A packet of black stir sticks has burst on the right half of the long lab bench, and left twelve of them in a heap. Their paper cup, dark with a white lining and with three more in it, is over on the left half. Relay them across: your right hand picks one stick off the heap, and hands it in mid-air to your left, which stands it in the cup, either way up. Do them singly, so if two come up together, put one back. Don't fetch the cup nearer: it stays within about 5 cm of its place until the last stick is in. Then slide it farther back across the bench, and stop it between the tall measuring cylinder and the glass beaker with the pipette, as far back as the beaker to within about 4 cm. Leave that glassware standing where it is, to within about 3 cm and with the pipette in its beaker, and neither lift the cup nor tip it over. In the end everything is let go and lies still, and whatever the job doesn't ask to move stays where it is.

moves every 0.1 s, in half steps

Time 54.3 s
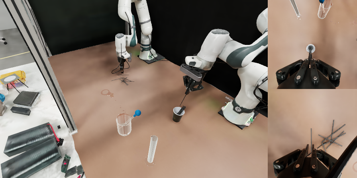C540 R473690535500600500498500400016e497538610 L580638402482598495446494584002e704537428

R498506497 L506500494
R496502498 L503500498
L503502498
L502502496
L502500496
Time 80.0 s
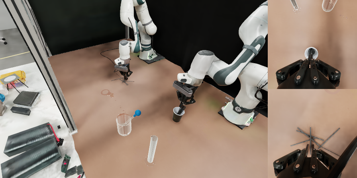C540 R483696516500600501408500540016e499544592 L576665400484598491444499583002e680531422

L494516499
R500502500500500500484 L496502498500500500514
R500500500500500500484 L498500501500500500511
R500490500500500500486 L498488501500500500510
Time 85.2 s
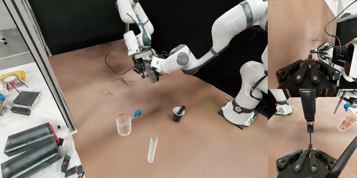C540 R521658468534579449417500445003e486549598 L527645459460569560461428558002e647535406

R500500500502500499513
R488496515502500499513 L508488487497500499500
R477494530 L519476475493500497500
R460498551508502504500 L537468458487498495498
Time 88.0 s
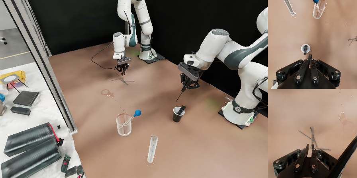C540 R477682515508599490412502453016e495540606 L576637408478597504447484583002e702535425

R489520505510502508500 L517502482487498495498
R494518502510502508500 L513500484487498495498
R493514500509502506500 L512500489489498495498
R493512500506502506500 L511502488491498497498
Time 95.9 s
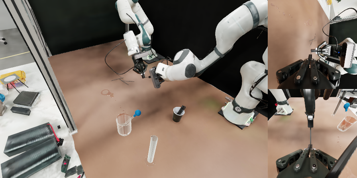C540 R521657468534579449417500445003e485550598 L530644454454558568468418548002e650533405

R488498515500500500513 L508492487496500498500
R475496531 L518484476492500496500
R458496548502488511500 L531476464486498493498
R451500553503476522500 L539478461482498491498
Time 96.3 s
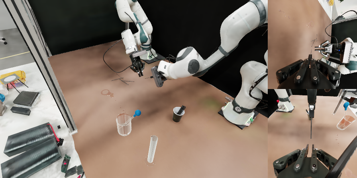C540 R516657474533580450419497442016e484549604 L532642450455562564466422552002e655532406

R466498532504484517500 L528488474486500493498
R467502530502486513500 L528490474488500493498
R460508537500480514500 L536494464486498493498
R445508544503482515500 L541488458486498493498
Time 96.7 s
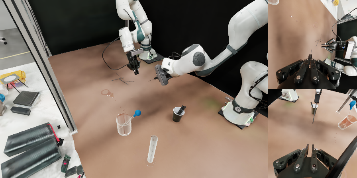C540 R506658483529585457430488430016e485546611 L539639442458572555462431561002e665530408

R448508540503482515500 L545486462486498493498
R451510535503478515500 L545494460484498491498
R450512534503480515500 L542496459484498491498
R444512535503480515500 L545492462486500493498
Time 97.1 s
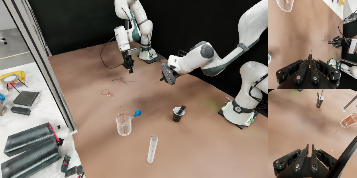C540 R495661491525589463443482420016e484546617 L548637434461579547458439567002e676529410

R449516535503478515500 L545496460484500491498
R449516532505480514500 L545498460484498491498
R446518531503480512500 L545498462486498493498
R447520529503478512500 L546500461486498493498
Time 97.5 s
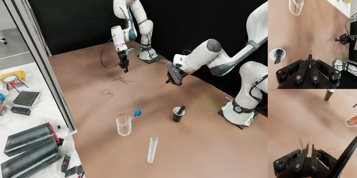C540 R484664499520593469458480411016e483546620 L556636426465586538455449573002e685529413

R447522529503478512500 L545502460486498493498
R449526528505478511500 L545498462484498491498
R449528528506478513500 L545502462483498492498
R449528525505480511500 L542502462483498492498
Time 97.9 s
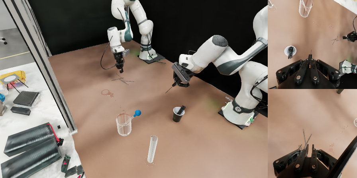C540 R473670506516596476475480405016e481548621 L565636419468591527452460578002e694531417

R451532524505478511500 L540502466486498493498
R452540525506474513500 L538502467484498491498
R457536519505478511500 L531502471486496493498
R464538515507476510500e476522490 L530504473482496491498
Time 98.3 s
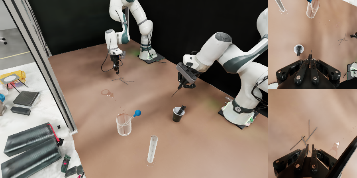C540 R464677511512598483494483402016e478551620 L571637412473595517449471581002e700534421

R466538514508472512500 L528504474480498492498
R474530508506480508500 L521502478486498493498
R482526502506480508500 L519502482487498495498
R486526505508476509500 L518504480484498491498
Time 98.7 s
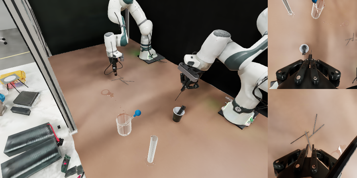C540 R460682514508599488509487401016e475553619 L575637409476597508447480583002e702535425

R487526502508480509500 L517502482484496494498
R490522500507482507500 L513500487487498495498
R491520501507480507500 L513502487487498495498
R494518499506482506500 L511502488487498492498
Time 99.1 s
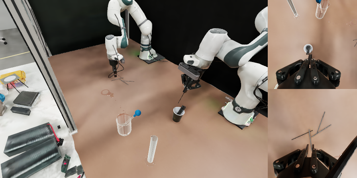C540 R458687515503600496526495404016e474555614 L578638406481598497446492584002e703537429

R495516496505486504500 L508500490489498495498
R494516499505488504500 L508500490491498497498
R496516498505488504500 L511502488491498497498
R498516497505488504500 L510502486492498496498
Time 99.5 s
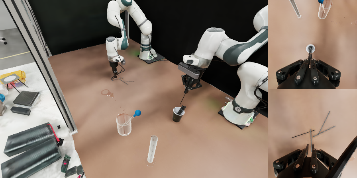C540 R457689515501600500535500406016e473557612 L579638404484598491445499584002e703537431

R496510498501494502500 L506500491495498496498
R498506497 L502500496
R498502497
R501504497
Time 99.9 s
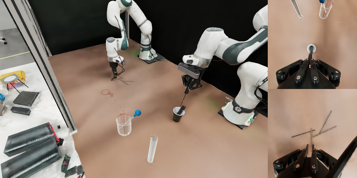C540 R457690515500600500537500407016e473557611 L579638403485598489445501583002e703538431

hold
hold
hold
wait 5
R499514498 L496524498
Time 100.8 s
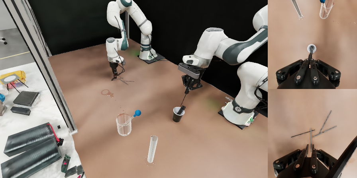C540 R457691515500600500537500407016e472558611 L580639403485598489444501583002e701537431

R499528498500498500500 L494548494
R499528498 L487570492
R499516498 L486572490
R497506499 L487560492
